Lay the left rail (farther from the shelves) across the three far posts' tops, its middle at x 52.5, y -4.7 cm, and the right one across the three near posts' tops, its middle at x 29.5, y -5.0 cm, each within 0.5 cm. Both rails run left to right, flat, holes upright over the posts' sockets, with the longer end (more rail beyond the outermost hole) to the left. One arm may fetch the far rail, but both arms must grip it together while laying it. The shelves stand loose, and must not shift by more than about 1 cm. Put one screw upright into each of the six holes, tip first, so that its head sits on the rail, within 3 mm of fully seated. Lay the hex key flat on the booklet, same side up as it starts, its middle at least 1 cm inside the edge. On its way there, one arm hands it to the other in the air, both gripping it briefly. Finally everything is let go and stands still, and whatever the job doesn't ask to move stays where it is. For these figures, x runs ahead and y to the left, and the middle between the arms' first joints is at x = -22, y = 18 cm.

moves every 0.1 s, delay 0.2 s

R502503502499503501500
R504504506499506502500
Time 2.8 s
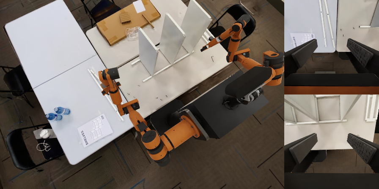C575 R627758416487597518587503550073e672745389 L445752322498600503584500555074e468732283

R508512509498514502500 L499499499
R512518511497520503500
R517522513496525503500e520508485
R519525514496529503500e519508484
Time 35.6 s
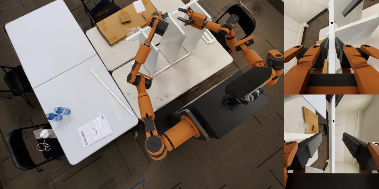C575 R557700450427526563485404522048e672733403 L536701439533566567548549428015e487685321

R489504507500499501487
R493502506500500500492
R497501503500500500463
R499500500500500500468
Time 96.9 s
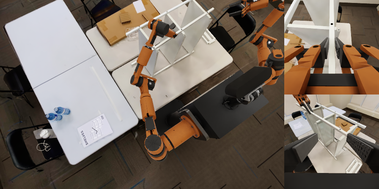C575 R641692446419557514517500599070e699715408 L559712416555574539559499419015e492691321

L509510500e489494499
L502505500
hold
hold
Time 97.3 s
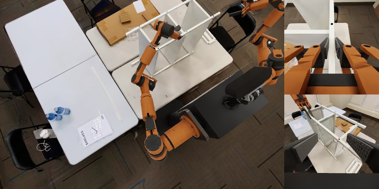C575 R641692446419557514517500599070e699715408 L566717416557573537555500416015e493690322

hold
L499499500
L497500499
L498502499
L499504499e490495499
L499506499e489494498
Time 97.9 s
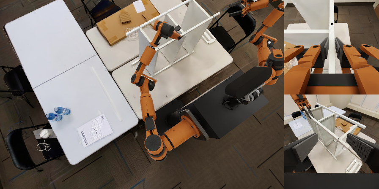C575 R641692446419557514517500599070e699715408 L566717416557573537555500416015e491690321

L498507499
L499503499
hold
hold
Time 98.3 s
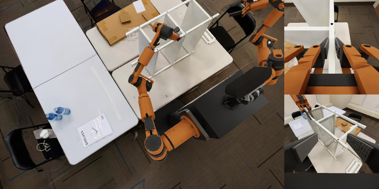C575 R641692446419557514517500599070e699715408 L566719415557573537555500416015e489690321

hold
L500501500
L500502500
L500502500
L500502500
L500503500
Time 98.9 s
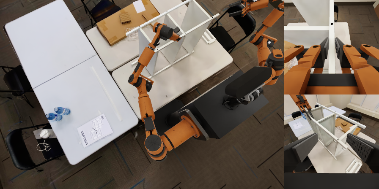C575 R641692446419557514517500599070e699715408 L566720415557573537555500416015e489690321

L500503501
Le498496500
hold
hold
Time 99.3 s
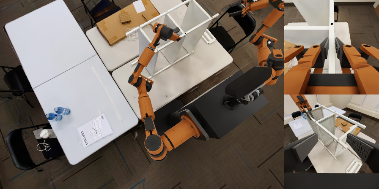C575 R641692446419557514517500599070e699715408 L566720416557573537555500416015e489690320

hold
hold
hold
L500501500
hold
hold
hold
hold
L501499500
L502498500
L502499500
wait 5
L501500500500501500490
L501500499
hold
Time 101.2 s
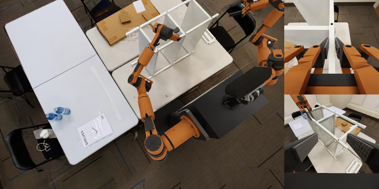C575 R641692446419557514517500599070e699715408 L566720416557573537555500416015e488690320

L501500499
L501500500
hold
hold
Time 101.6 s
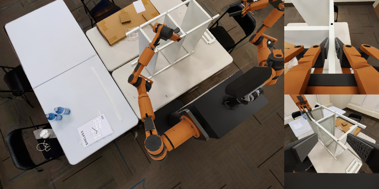C575 R641692446419557514517500599070e699715408 L566720415557573537554500416015e488689321

hold
L500500500500501500520
L500500500500501500520
L499501500500500500517
L499500500
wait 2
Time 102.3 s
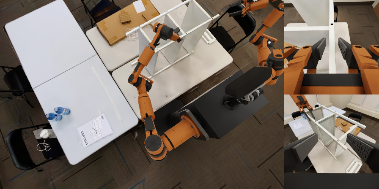C575 R641692446419557514517500599070e699715408 L567720415558573537554500416033e489689321

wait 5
L500500500500500500467
L500500500500500500467
L500500500500500500480
L500500500500500500486
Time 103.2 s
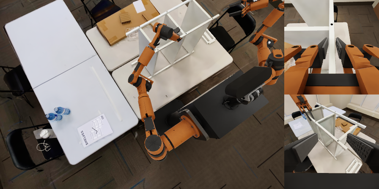C575 R641692446419557514517500599070e699715408 L567720415558573537554499416015e489689321

L500500500500500500486
L501500499500500500486
L500500500
hold
hold
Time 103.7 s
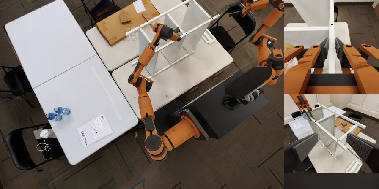C575 R641692446419557514517500599070e699715408 L567720415558573537554500416015e489689321

hold
L498500500
L497500501
L498500501
L498500500500499500490
hold
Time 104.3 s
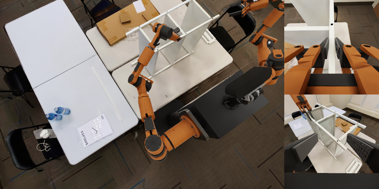C575 R641692446419557514517500599070e699715408 L566720415558573536553500415015e488689321

hold
hold
hold
L501501500
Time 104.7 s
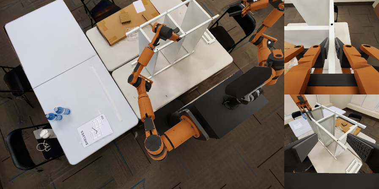C575 R641692446419557514517500599070e699715408 L566720415558573537554500416015e488690320

L501501500500499500490
hold
L500500501500499500490
hold
hold
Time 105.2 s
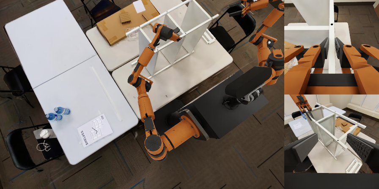C575 R641692446419557514517500599070e699715408 L566720416557573538555500417015e488690320

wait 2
L500500500500500500520
L500500500500500500520
L500500500500500500517
hold
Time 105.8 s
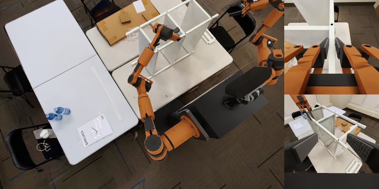C575 R641692446419557514517500599070e699715408 L566720416557573538555500417030e488690320

hold
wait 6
R497505497501498498500 L499494499
R494509495501496497500 L497488498
R487520487502491496500 L495477490501503501500
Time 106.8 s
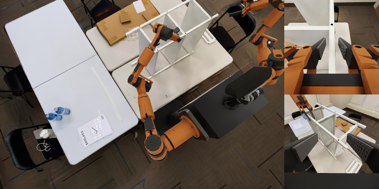C575 R641693446420558513516500599070e699716408 L566720416557573538555500417033e488689320

R481529481504487494500 L494468482503505502500
R476537475504484492500 L491483464507512507500
R473543471504482491500 L487503448511518511500
R472544470505481491500 L484521448509518512500e475530482
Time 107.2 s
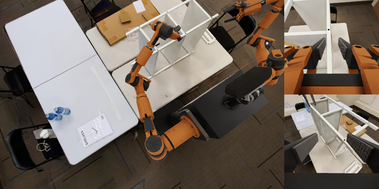C575 R633704438424565502497493600070e695721406 L564709406557573537546508412033e482688318

R472544469505481492500 L481532452507517512500e482535482
R473544470504482492493 L480539457505515510500
R473544470504482492493 L479543461504514510500
R473543469505482493489 L477546466503514510500
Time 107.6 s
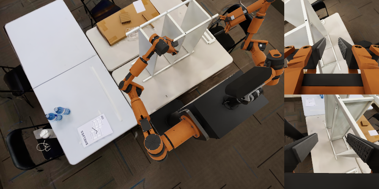C575 R621724425435575487467488594069e689729402 L556721385553579531518525405033e472699311

R473543469505482493494 L475548470502513509500e495537479
R474543469505482494492 L473549474501512509500e501540479
R474543468505483494495 L474550476500511508500
R475543467506483495491 L471550478499510508500
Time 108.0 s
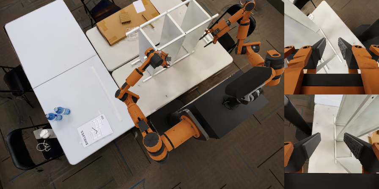C575 R610743411448582477441485579057e682736397 L546742371547585523493530405033e466712301

R475543467506482495494 L469550480499510508500e498529477
R476543466505482495491 L468549481500510508500e503532476
R477542465506482496495 L469549481499509508500
R477542465506482496492 L467548480499509508496
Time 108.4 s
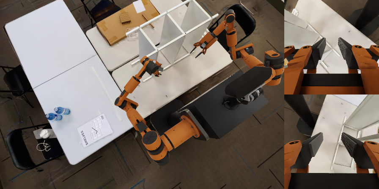C575 R599761397462588472421484559046e676743392 L533763362539591517473528408033e464723291

R477541465506482496495 L466547480499509508500e498523474
R477541464507482496491 L465547480499508508500e504526474
R478542464507481496494 L466547479499508508500
R478541464507481496492 L465547479499509509500
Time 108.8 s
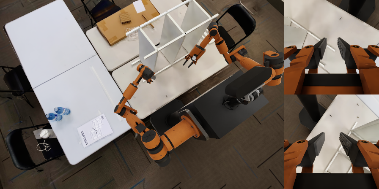C575 R590777384473592472408484536037e669747387 L520781355530595512458524412029e462731282

R478541464507482496495 L465546479499509509500e501518475
R477541464507482496500 L465546479499509509500e507521474
R478541464508482496500 L467547479499509508500
R478541464509481497500 L466547480499509508500
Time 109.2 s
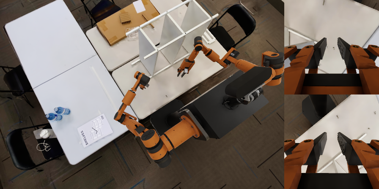C575 R580798366488597478401488503028e658751380 L503804345517598507442516420029e462739270

R479541464508481497500 L465547480499509509500e506516475
R480541464508482498500 L468547481499509508500e512519475
R479541464509481499500 L473546481499507507500
R480539465509482499500 L479538484499505506500
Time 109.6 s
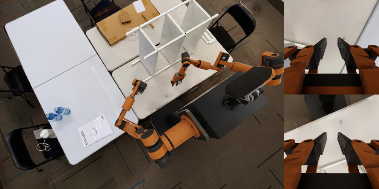C575 R571816351497599489404494474028e647754371 L489825337506600504429507430029e462744260

R482538465508483500500e479509460 L484531486499504504500
R487532472506486500500e488510459 L491520491500503502500e514513489
R491527477505490500500 L496512494e518514491
R495519487503494500500 L501507497
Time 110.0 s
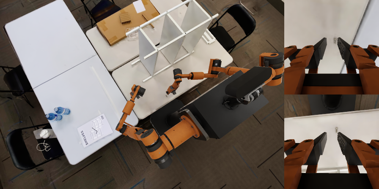C575 R564833336499600500414499449028e639756360 L480838331499600503424501435029e464747254

R499511493
R500505498e504506483
Re505505485 Le505502501
Le505502501
